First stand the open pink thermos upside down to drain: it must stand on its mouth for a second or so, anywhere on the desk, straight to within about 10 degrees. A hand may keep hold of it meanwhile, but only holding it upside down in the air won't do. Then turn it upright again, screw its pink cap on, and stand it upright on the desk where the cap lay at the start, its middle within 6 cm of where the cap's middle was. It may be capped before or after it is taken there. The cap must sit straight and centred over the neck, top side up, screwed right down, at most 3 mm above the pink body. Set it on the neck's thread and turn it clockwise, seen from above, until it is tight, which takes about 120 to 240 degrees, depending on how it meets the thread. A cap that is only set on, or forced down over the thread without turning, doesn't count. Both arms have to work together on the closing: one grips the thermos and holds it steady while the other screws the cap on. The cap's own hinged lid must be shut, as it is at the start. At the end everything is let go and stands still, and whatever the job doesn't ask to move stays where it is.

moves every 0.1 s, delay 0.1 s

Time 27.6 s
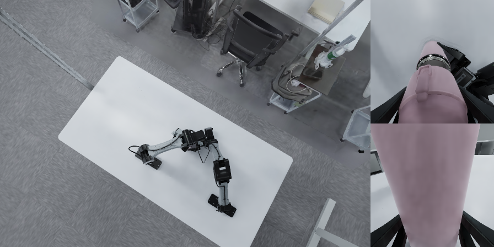C578 R503862284401505485486506599062 L504825284499600499569501573062

hold
hold
L500505500
L499509499
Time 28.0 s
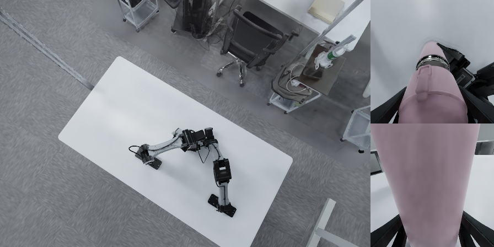C578 R503862284401505485486506599062 L504825284499600499569501573062

L498512499
L498511499
L498509499
L498507499
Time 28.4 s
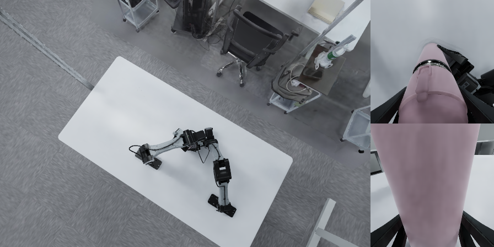C578 R503862284401505485486506599062 L504831284497600499569503573062

L499502498
L498504498
L498507498
L498508498
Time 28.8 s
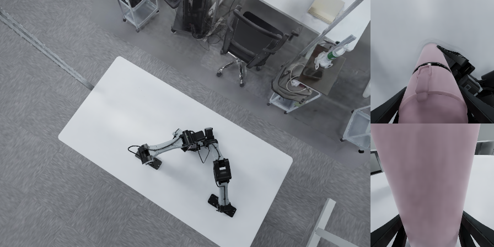C578 R503862284401505485486506599062 L504832284500600500569500573062

L498511498
L498514498
L498514499499500503490
L498514499499523504490
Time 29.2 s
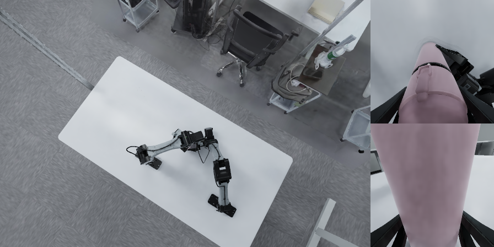C578 R503862284401505485486505599062 L504832284502600500569498573062

L498514499499545504490
L498514499500564504490
R500500500500500500490 L500500500500500500490
L500500500500500500490
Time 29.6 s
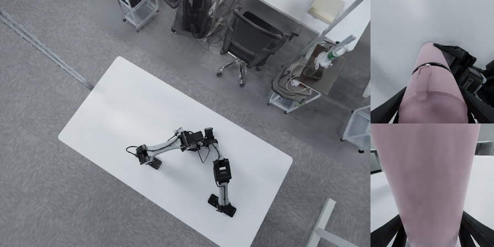C578 R503862284401505485486505599062 L504832284503600500587497549062

L500500500500489500490
L500500500500496500490
L500500500500497500490
hold
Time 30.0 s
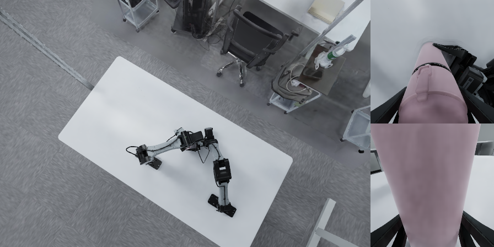C578 R503862284401505485486505599062 L504832284503600500584497555062

L500503500499498501490
L500506500499498502490
L500507500499498502490
L500509500499498503490
L500512500498498505490
L500513500498498505490
L500512500499517504490
L500512500499536505490
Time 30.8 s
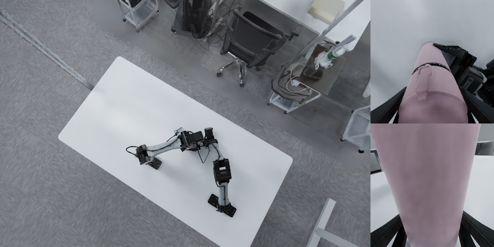C578 R503862284401505485486505599062 L504832284503600500584497554062

L500512500499553505490
L500512500500562505490
L499512500500566504490
L499512500500568504490
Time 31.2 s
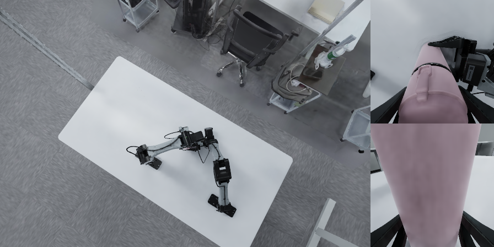C578 R503862284401505486486504599062 L504832284502600500600498506062

L499511500500570504490
L499511500500570504490
L499511500500571504490
L499511500500571504490
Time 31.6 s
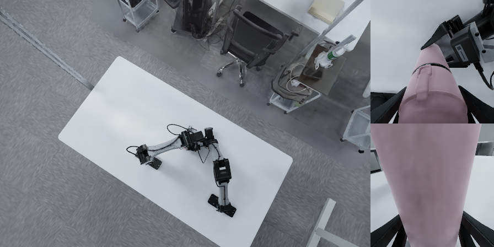C578 R503862284401505486486504599062 L504833284502600500583498444062

L499511500500563504490
L499511500500555504490
L499511500500549504490
L499510500500546504490
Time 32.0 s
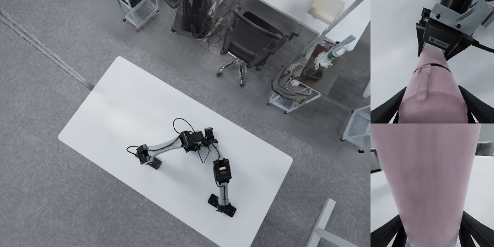C578 R503862284401505486486504599062 L504833284501600500541499409062

L499509500500544504490
L499509500500542503490
L499508500499531503490
L499508500499520503490
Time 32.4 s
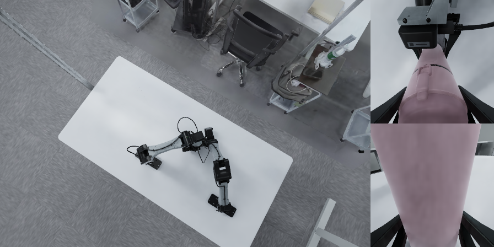C578 R503862284401505485486505599062 L504834284501600500504500400062

L499507500499511503490
L499507500499506503490
L499507500499504503490
L499506500499503503490
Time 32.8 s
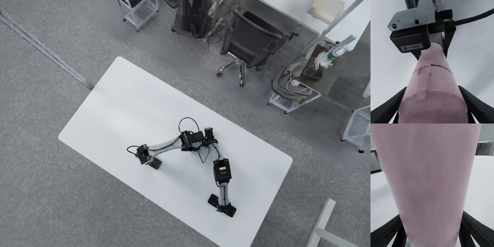C578 R503862284401505485486505599062 L504834284501600500497500400062

L499506499499502503490
L499506500499502502490
L499506500499502502490
L499506499499502503490
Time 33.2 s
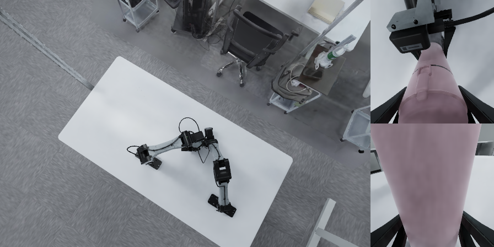C578 R503862284401505485486505599062 L504834284500600500496500400062

L499507499499501503490
L499506500
L499506500
L499506500499524503490
L499506500500548503490
L499506499500567503490
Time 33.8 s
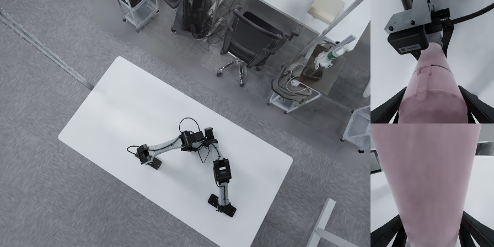C578 R503862284401505485486505599062 L504834284500600500480500402062

L499506500500576502490
L499505500500569502490
L499504500500559502490
L499504500500551502490
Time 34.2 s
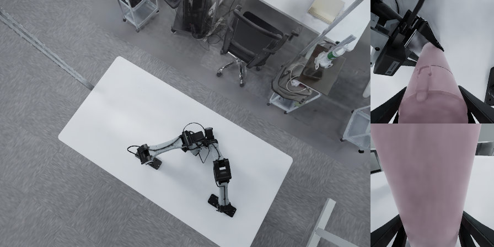C578 R503862284401505485486505599062 L504834284500600500426499433062

L499504500500547502490
L499504500500546501490
L500504500500546501490
L499504500500536501490
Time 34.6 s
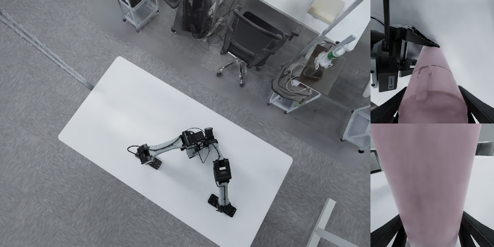C578 R503862284401505485486504599062 L504834284500600500406499465062

L499504500500525501490
L499504500500517501490
L499504500500513502490
L499504500500512502490
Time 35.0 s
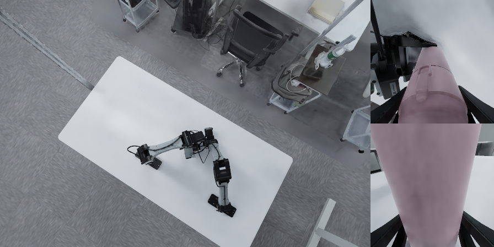C578 R503862284401505485486504599062 L504834284500600500403500477062

L499504500500511501490
L499504500500511501490
L499504500500511502490
L499504500500511502490
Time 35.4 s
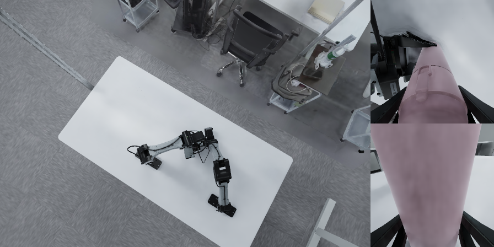C578 R503862284401505485486504599062 L504834284500600500403500477062

L499504500500510502490
L499504500500510502490
L499504500500510501490
L499504500500510502490
L499504500500518502490
L499504500500526502490
L499504500500532502490
L499504500500537502490
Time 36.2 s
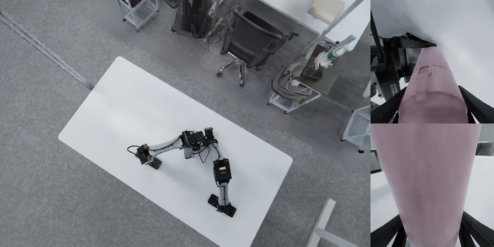C578 R503862284401505486486505599062 L504834284500600500402500481062

L499504500500537502490
L500504499500535502490
L500504498500533502490
L500504498500530502490
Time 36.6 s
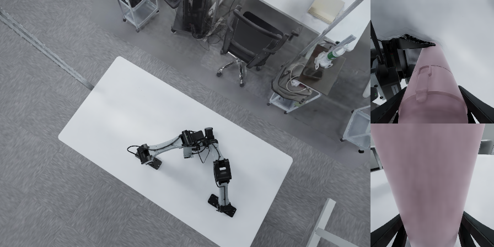C578 R503862285401507486487503599062 L504834285500600500401500488062

R500500498499499502537 L500504498500528502490
R500500498498499502537 L500504498500526502490
R499500498499499502527 L500504498500521501490
L500504498499511501490
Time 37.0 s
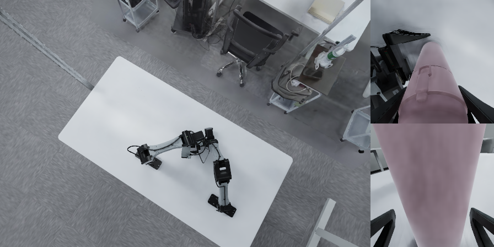C578 R503862284401506486486508599097 L504834285499600501400499508062

R499500500503499502500 L500504497498507501490
R499500500503499502500 L500504497498505501490
R510501507504502502500 L499502497498503501490
R522501514504505501500 L499500497498503501490
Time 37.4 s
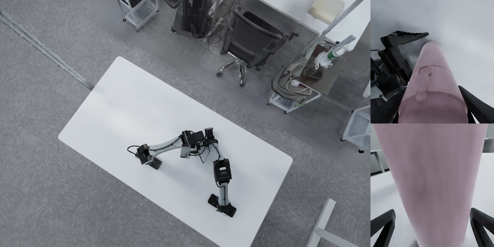C578 R503862284401506486486509599097 L504834285500600502401499512062

R531498521505508501500 L499496497498502501490
R538494530508510501500 L501492497
R534491530510509500500 L501490497
R530484529511508499500 L502486497
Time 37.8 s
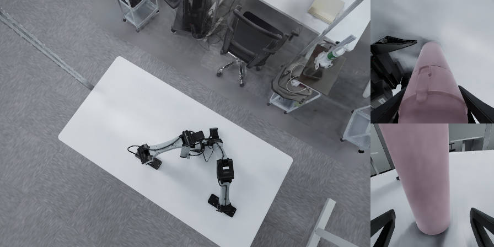C578 R513862289400506495496512599097 L503834285498600501401498512062

R529479529511508499500 L503482498
R530475530513508498500 L505478499500502497490
R532466527513509497500 L506474499500502496490
R531458523514508497500 L505472498500502496490
